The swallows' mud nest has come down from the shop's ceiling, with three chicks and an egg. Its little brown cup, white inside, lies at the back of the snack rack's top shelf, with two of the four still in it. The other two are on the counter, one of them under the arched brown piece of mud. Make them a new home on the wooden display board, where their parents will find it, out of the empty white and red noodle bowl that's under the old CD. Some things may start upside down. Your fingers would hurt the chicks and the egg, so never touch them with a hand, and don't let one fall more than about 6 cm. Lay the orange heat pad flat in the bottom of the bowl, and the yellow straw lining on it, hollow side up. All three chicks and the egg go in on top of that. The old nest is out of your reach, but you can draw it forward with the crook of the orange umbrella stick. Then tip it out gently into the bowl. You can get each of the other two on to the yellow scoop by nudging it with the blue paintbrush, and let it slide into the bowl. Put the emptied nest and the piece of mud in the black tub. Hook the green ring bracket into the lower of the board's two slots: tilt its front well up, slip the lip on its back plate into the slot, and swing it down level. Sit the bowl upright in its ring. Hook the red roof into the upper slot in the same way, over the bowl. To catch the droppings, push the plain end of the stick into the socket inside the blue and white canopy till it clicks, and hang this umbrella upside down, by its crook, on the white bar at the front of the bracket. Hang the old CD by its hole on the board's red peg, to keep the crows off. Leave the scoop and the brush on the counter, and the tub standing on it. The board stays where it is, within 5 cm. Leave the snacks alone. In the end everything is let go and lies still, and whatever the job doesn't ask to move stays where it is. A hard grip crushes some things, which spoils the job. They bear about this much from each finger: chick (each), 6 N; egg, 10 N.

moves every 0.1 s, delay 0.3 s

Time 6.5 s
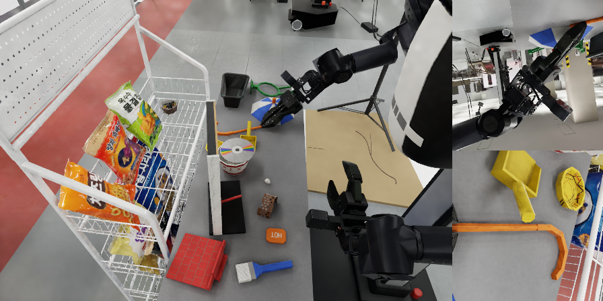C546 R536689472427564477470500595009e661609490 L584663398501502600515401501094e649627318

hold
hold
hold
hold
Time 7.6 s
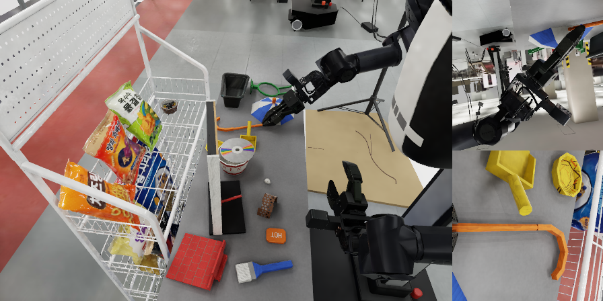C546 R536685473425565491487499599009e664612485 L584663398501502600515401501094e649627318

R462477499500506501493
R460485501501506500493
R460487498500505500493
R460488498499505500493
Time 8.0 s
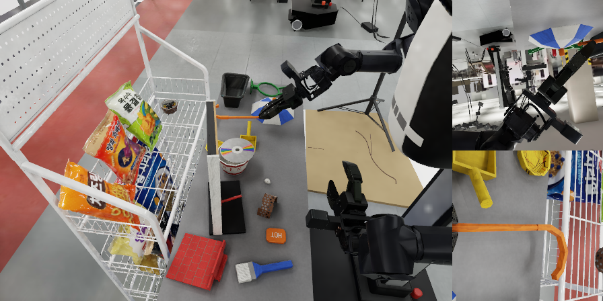C546 R529676473425566503504500600009e659618479 L584663398501502600515401501094e649627318

R460489499500505501493
R460489498500504501493
R461490499500505500493
R461489500500505500493
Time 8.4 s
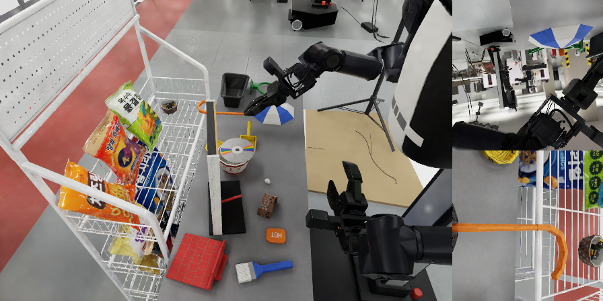C546 R514672472426567508511500599009e643625474 L584663398501502600515401501094e649627318

R461489498499505499493
R461490500500505499493
R461489500500505500493
R462490500500505500493
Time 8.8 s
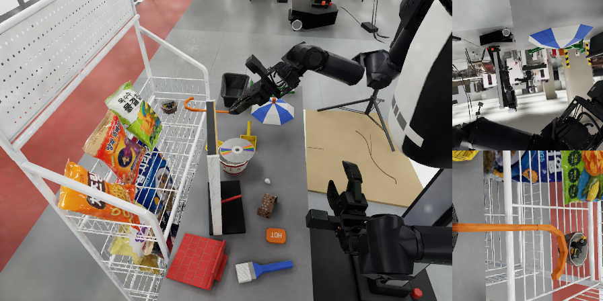C546 R500670471428568513518500598009e626627469 L584663398501502600515401501094e649627318

R464491500500505500493e463490497
R469491500500504500493e469488501
R476493501500503499493
R480494501
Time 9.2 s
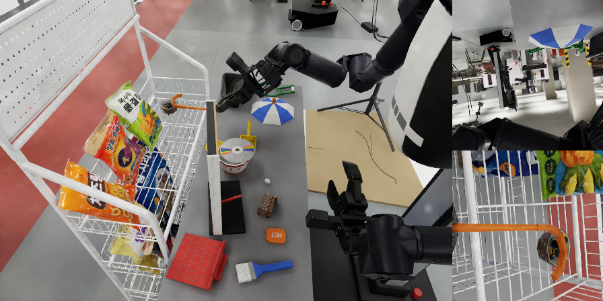C546 R485666471430569518525500597009e611625465 L584663398501502600515401501094e649627318

R483494499500502500493
R487495501
R489495500e491493506
R490496502500502501493e492493509
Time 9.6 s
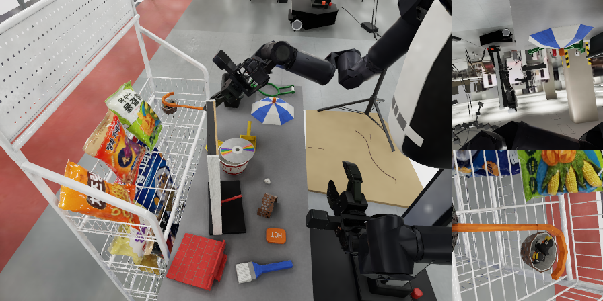C546 R477665471431570521528500596009e602622464 L584663398501502600515401501094e649627318

R491496504
R492497501
R491496501500501500493
R493496501
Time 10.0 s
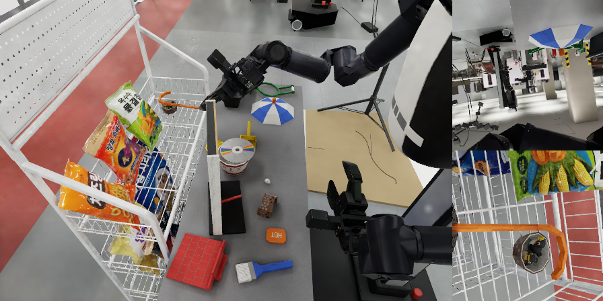C546 R474664470431570522530500595009e599620465 L584663398501502600515401501094e649627318

R496496501e496496506
R499498502e499497507
R499498503
R498497501
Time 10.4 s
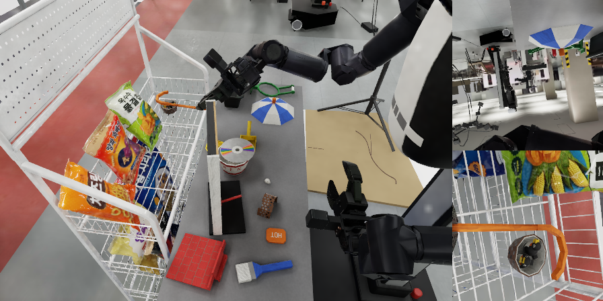C546 R472664470432570521531501595009e597619465 L584663398501502600515401501094e649627318

R498497502
R499498502
hold
hold
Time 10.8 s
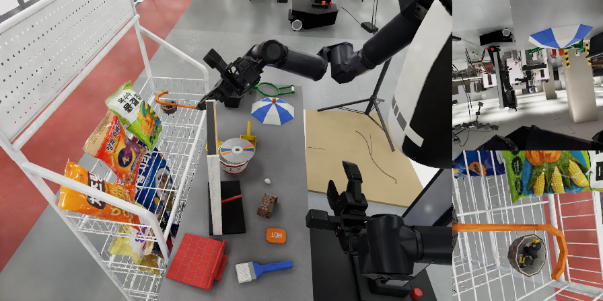C546 R471664470432570522531500595009e597618466 L584663398501502600515401501094e649627318

hold
hold
hold
R489502501
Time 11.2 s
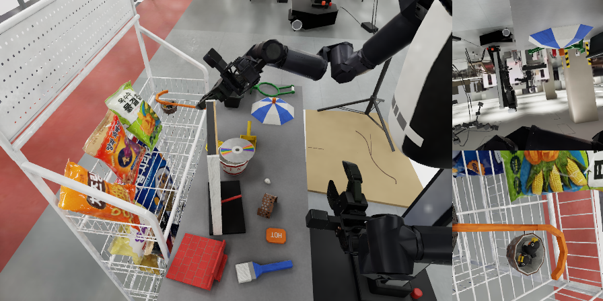C546 R471663471432570522531500595009e595617466 L584663398501502600515401501094e649627318

R478505503498501500493
R482513502
R491521501
R499528499
R501527497e500499503
R505522497e503500505
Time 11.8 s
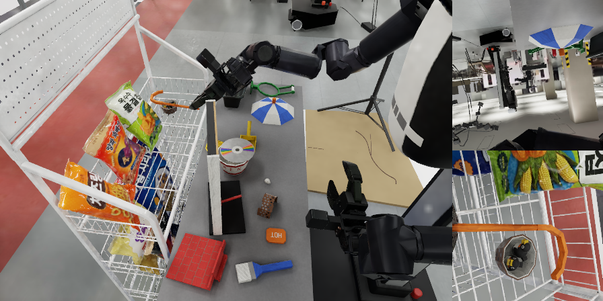C546 R465668472432570522532502595009e592615465 L584663398501502600515401501094e649627318

R510518500
R513508498
R515503497
R515500497
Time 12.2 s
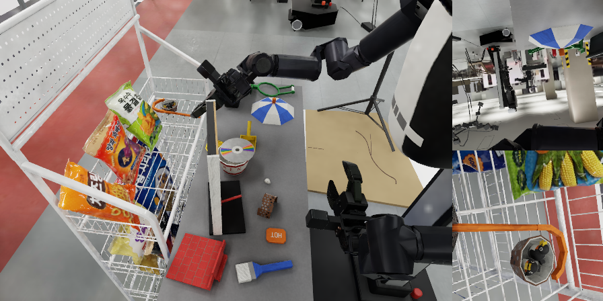C546 R466676472432570522532502595009e593616466 L584663398501502600515401501094e649627318

R515500498
R518500496
R520500495e518506509
R522501494e519506509
